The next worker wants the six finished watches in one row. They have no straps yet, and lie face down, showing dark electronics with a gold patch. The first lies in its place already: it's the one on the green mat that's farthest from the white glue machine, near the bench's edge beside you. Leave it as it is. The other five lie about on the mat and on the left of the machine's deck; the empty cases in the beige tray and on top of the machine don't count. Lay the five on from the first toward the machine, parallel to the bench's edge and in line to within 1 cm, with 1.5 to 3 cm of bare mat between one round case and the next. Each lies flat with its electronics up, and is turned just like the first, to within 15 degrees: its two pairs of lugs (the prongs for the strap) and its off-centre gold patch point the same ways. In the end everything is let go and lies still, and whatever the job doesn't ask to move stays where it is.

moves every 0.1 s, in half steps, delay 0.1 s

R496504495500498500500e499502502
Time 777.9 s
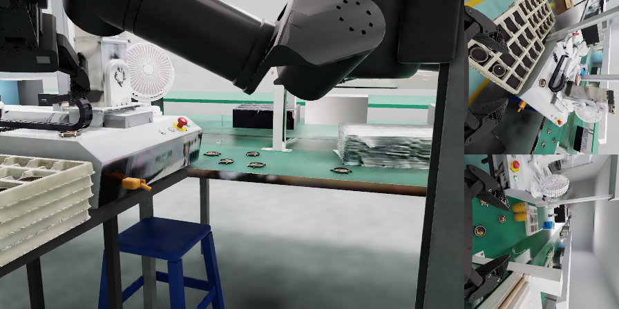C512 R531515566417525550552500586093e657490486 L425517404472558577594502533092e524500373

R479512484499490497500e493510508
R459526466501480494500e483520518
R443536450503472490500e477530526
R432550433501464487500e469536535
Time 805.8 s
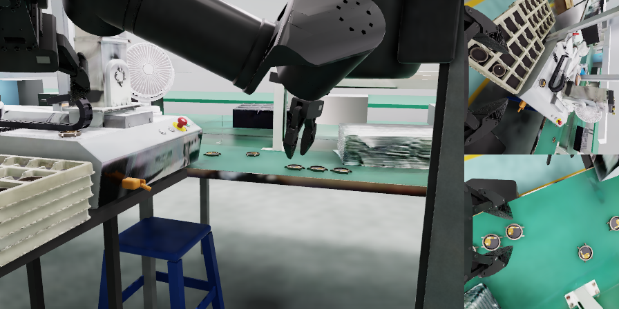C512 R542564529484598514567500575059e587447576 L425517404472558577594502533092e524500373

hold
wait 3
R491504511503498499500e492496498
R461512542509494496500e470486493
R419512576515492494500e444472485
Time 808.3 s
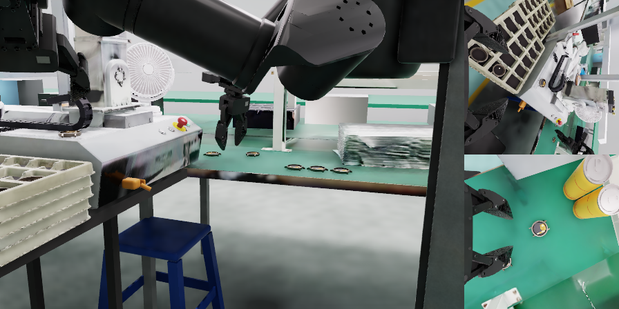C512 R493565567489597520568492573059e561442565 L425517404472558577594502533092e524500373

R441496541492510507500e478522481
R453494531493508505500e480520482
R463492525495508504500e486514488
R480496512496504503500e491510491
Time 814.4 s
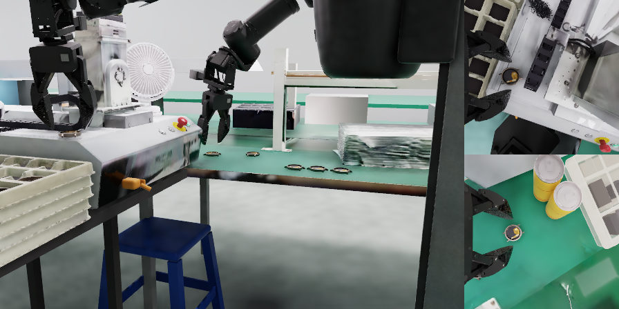C512 R482564574486598515573500568059e556446561 L416535454500598520600500502060e470470385

L502508501
L501510503
L502512501
L502510501
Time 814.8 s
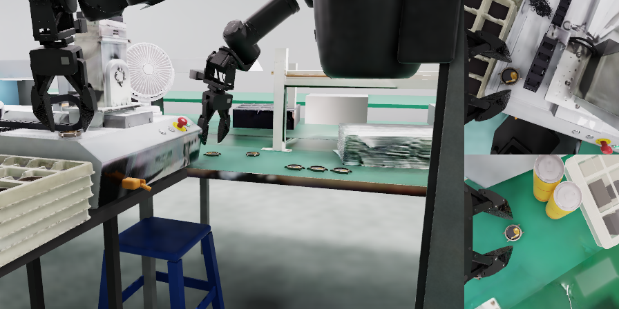C512 R482564574486598515573500568059e556446561 L415536454500598520600500502060e470471386

L502506501
hold
hold
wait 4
L500500500500500500471
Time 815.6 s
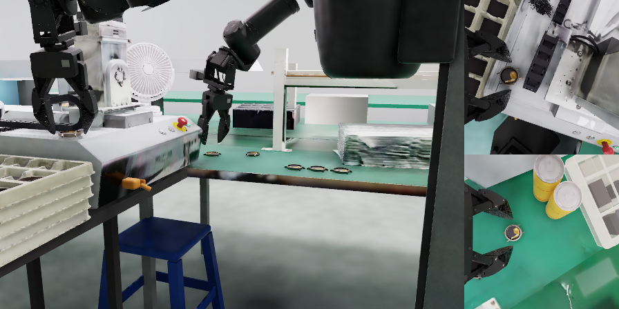C512 R482564574486598515573500568059e556446561 L416537454500598520600500502060e470471386

L500500500500500500471
L500500500500500500478
L502502501500500500489
L500502500500500500489
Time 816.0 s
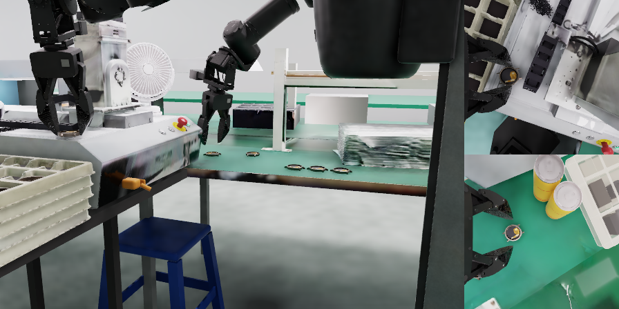C512 R482564574486598515573500568059e556446561 L415537454500598521600500502043e470471386

L500502500500500500489
L501490498
L501478498
L500468500
L495464502
L496464500
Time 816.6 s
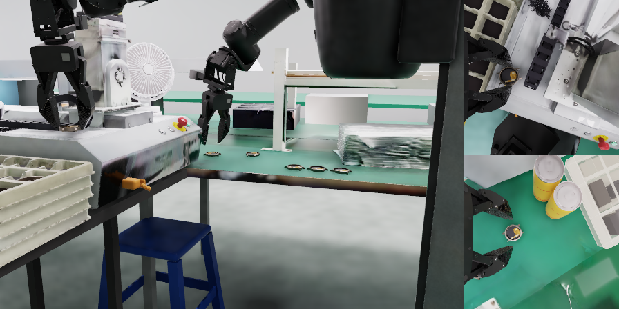C512 R482564574486598515573500568059e556446561 L416533455501598521600499501043e469470385

L496468500
L496480500
L496490498
L496494498
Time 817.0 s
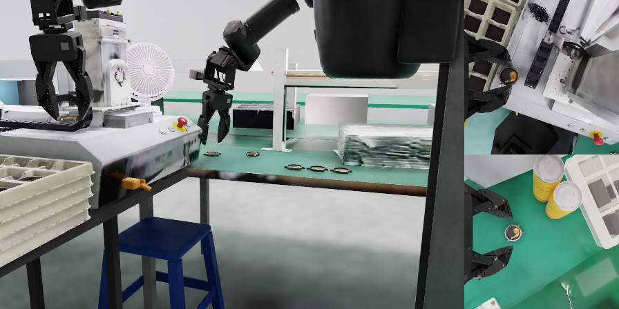C512 R482564574486598515573500568059e556446561 L416529455500598521600500501043e469468385

L498494499
L498494499
L498496499
L496496498
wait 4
L503500495499506502490e503494490
L509498480495520509490e508478468
L526498466489538517490e516456442
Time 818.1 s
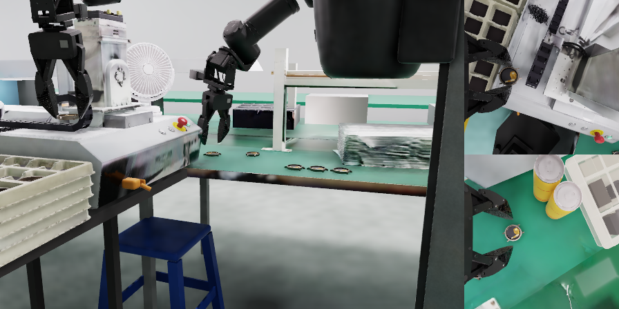C512 R482564574486598515573500568059e556446561 L416528453498598520600503495043e469464381

L552496464486554517490e519428428
L587498475485568515490e521404429
L622502490486576508490e519390444
L658510500489578499490e513386464
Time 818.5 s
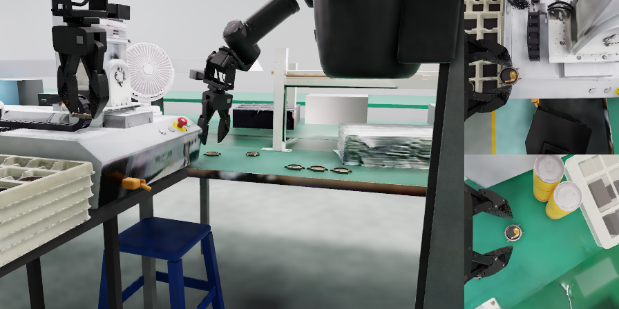C512 R482564574486598515573500568059e556446561 L432527450495599513586511450043e473448370

L673516497491570491490e509392484
L658516491494554485490e502408501
L607510493495536488490e498442508
L545506493497514494490e497478505
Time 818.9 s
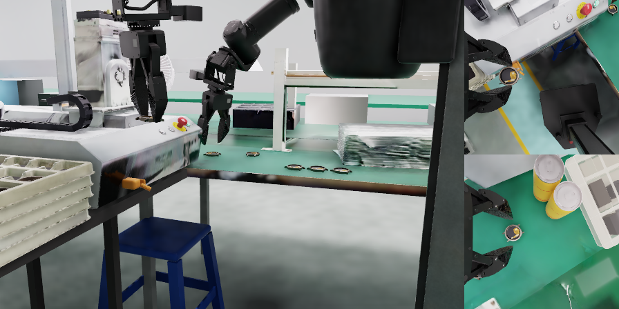C512 R482564574486598515573500568059e556446561 L462529449507599509560503420043e474432367

L510502499
hold
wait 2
L501504503e500506500
L499508513505500498490e499520497
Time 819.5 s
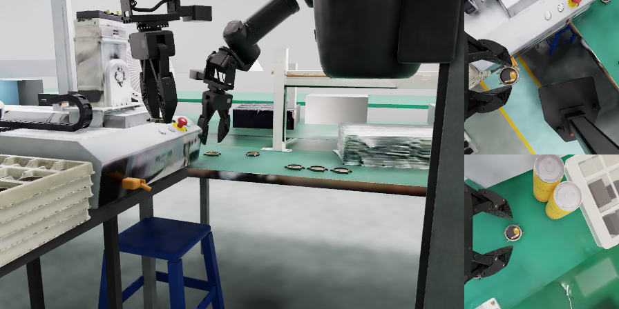C512 R482564574486598515573500568059e556446561 L463529449508599509559503419043e474431367

L500516525510498494490e501538494
L499524538516500491490e501558494
L502530554519502490490e501574498
L511538568521504487490e498590508
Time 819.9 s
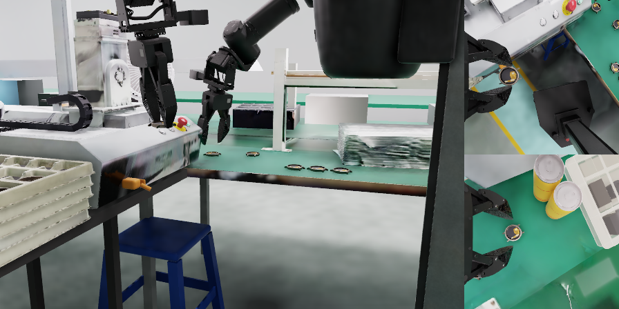C512 R482564574486598515573500568059e556446561 L463534457513597519558508419043e474441368

L524544584522510485490e496602520
L534550596522514485490e496610537
L554552614525520484490e494612556
L572550626524528486490e493610576
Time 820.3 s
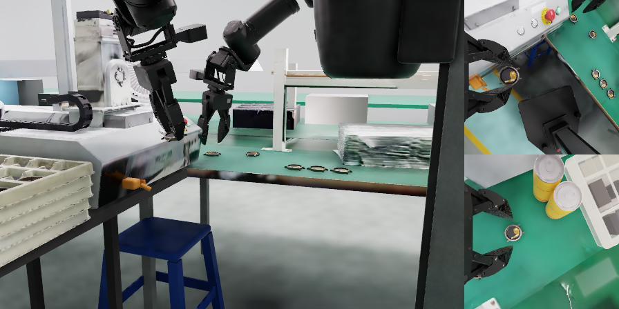C512 R482564574486598515573500568059e556446561 L469543477525591533551517415043e473461375

L592546635522538489490e490604597
L610540640520546493490e489590620
L625536637515554497490e491574637
L635532627514560503490e493556649
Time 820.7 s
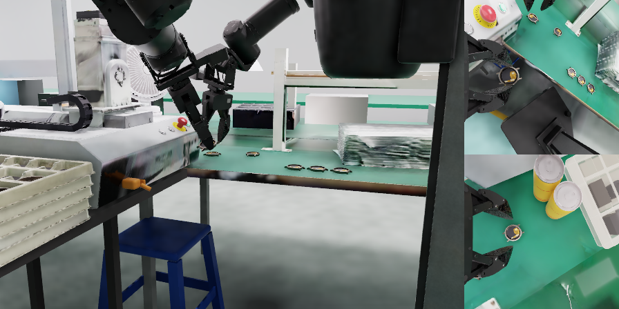C512 R482564574486598515573500568059e556446561 L490552504540585535522528407043e472479397

L638526615512564511490e499536655
L629526594508566518490e504516658
L618524576505568523490e510498656
L596526558504568530490e516482646
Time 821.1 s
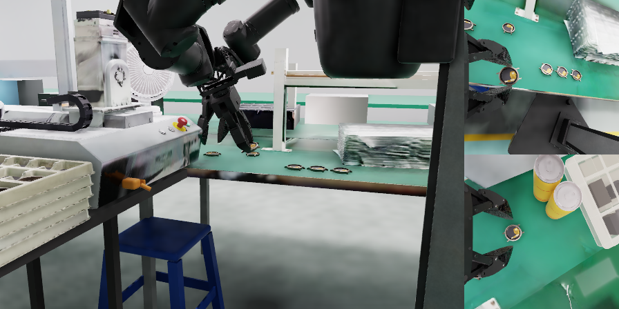C512 R482564574486598515573500568059e556446561 L516557524543588521474534410043e472484426

L574524543504564534490e521472635
L549524531500558537490e526464619
L528522524500552537490e528462602
L511518522500544534490e529462584
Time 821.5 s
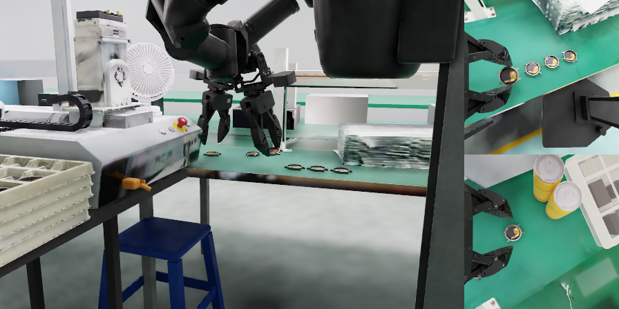C512 R482564574486598515573500568059e556446561 L528562531526596507432524431043e476479450

L499514515500534530490e525468566
L493508512501524523490e519474545
L494504506499516513490e512484527
L496502503499506506490e507494513
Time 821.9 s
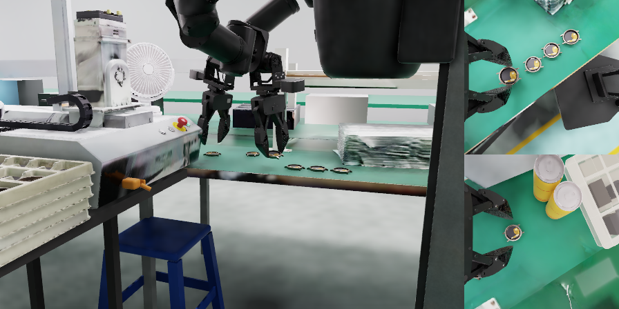C512 R482564574486598515573500568059e556446561 L528564533512599503417512445043e480474461

L496500503
hold
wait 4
L500514500e504504502
L500540500e512514502
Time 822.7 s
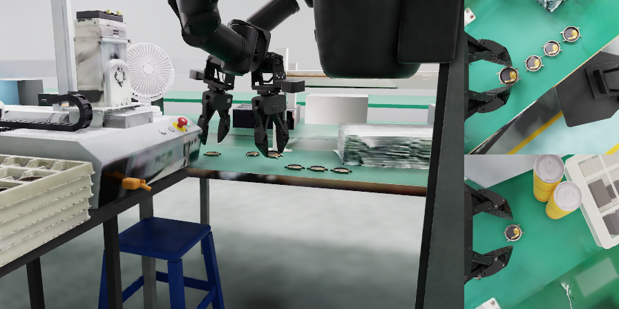C512 R482564574486598515573500568059e556446561 L527565534510599504417510445043e481474462

L502548496e514516503
L504528493e509510500
L504508497
L504500500
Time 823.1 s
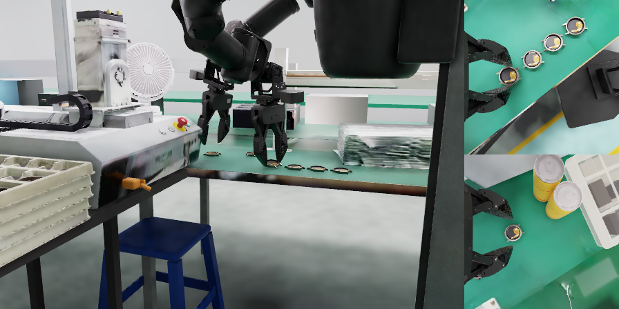C512 R482564574486598515573500568059e556446561 L526571533510599503417510445043e483475463

L504500500
L505500498
L505500498
hold
hold
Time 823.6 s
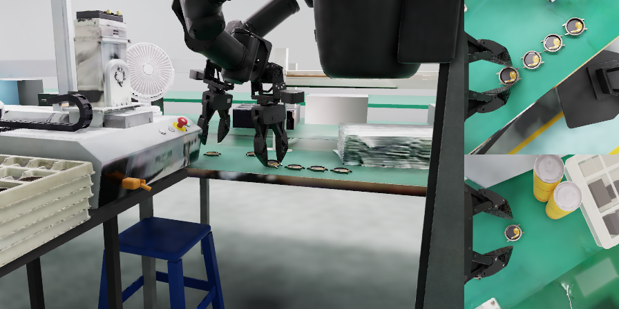C512 R482564574486598515573500568059e556446561 L527571533510599503417510445043e483475463

hold
L500500500501500498517
L500500500501500498517
L498502499500500500514
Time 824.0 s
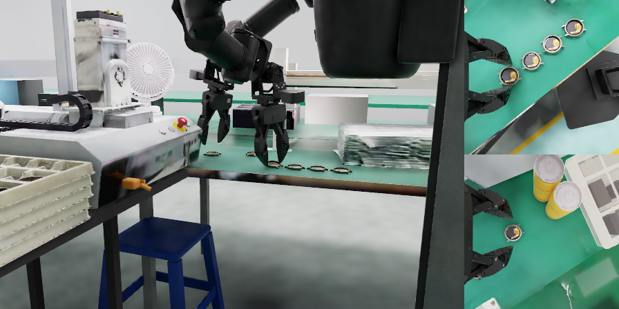C512 R482564574486598515573500568059e556446561 L527571534511599504417511445054e483475463

L498500499500500500505
hold
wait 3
L500488500
L500476500
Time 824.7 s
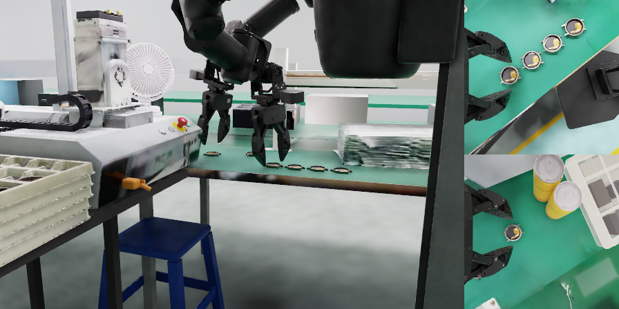C512 R482564574486598515573500568059e556446561 L527570533511599503417511446059e482475462

L498470504
L495470504
L496470503
L498472504
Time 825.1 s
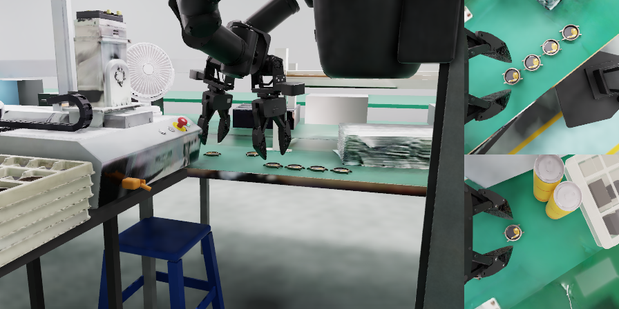C512 R482564574486598515573500568059e556446561 L527564533511599503417511446059e481474462

L498482504
L498494504
L496498503
hold
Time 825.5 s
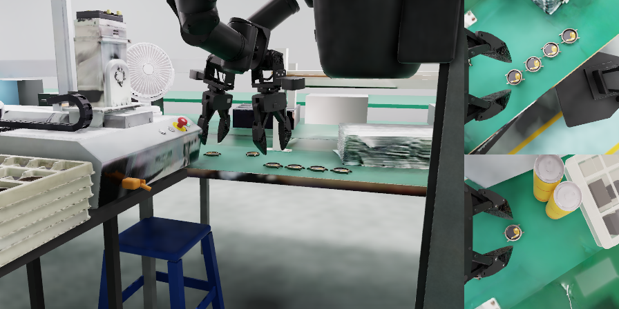C512 R482564574486598515573500568059e556446561 L527562533511599504417511445059e479472461

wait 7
L491496484497504501500e492494493
L465478440487512502500e468480475
L430456386480522503500e439462448
L405430349477530504500e422444423
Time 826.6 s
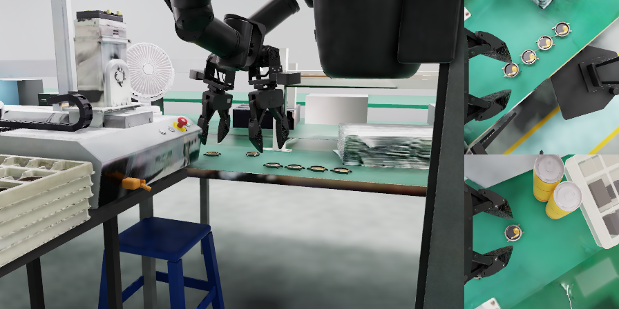C512 R482564574486598515573500568059e556446561 L521557521511599494412507452059e474468455

L397410327476536503500e420432406
L405400329478538502500e431430398
L419404348486534501500e446436399
L442422381491528500500e463448414
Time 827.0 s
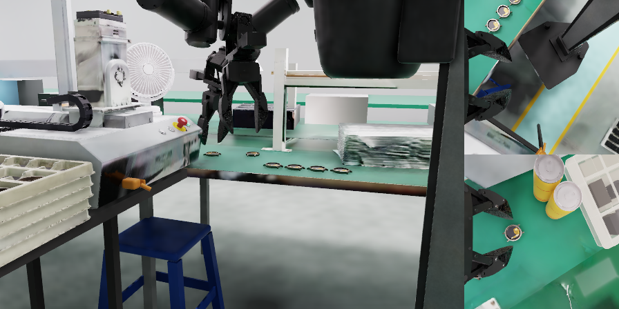C512 R482564574486598515573500568059e556446561 L502538487506597477403500476059e461457439

L468452425496518500500e481466444
L488482468498506499500e493486476
L499496490
hold
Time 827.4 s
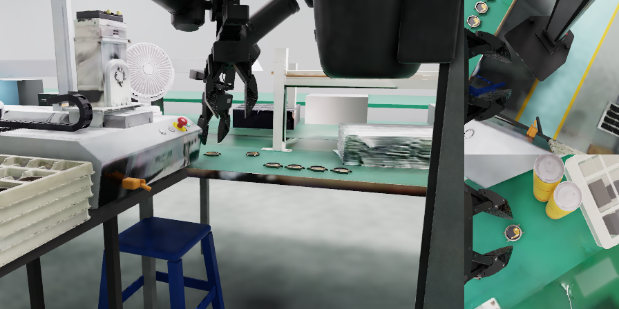C512 R482564574486598515573500568059e556447560 L498532478504597474401500483059e457451430

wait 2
R500512500
R501524498
R504526497
R504522502e510530503
